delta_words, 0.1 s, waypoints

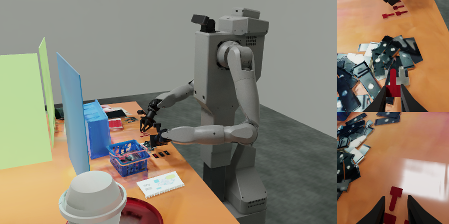R -173 842 1944, -39 62 -68, -74 23 64, 27. L -84 826 1720, -31 55 78, 94 7 33, 18. Camera 883, 0 34 94, 100 0 0

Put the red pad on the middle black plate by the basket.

R right 10 down 8 near 8 cw 7 tipright 1 open 1 L right 30 down 10 near 40 ccw 1 close 4
